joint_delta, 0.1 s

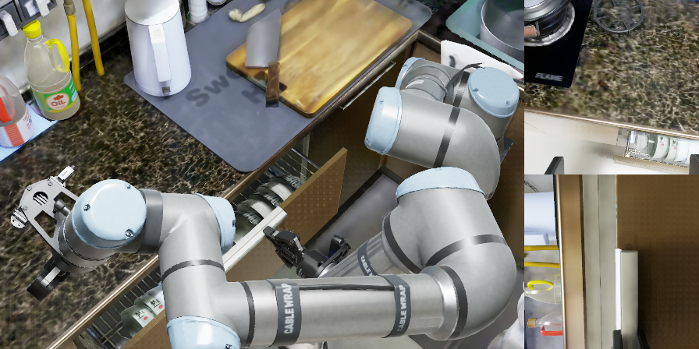R joints 11 -145 -107 -108 20 -90, 302 22 -68, 99 -16 -1, 0 1 -100, 13. L joints -45 -52 -110 -85 70 41, 375 483 420, 49 1 -87, 1 -100 -1, 88. Camera -149 730 1337, 32 -49 -81, -83 -55 0

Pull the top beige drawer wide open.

R528497504497528500491
